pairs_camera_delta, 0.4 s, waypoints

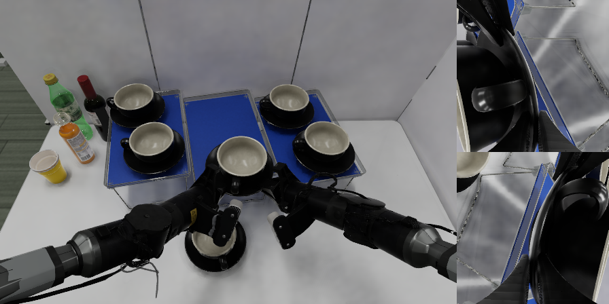R 77 73 619, -63 -15 77, -38 -80 -47, 6. L -17 78 614, 46 -18 87, -33 88 35, 6. Camera 732, 0 -61 -79

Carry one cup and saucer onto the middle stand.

R: position x=-15 y=-38 z=+34 rotation rx=-0.5 ry=+1.4 rz=+2.0 grip=-6 | L: position x=-12 y=-42 z=+35 rotation rx=-0.2 ry=+1.4 rz=+0.1 grip=-6
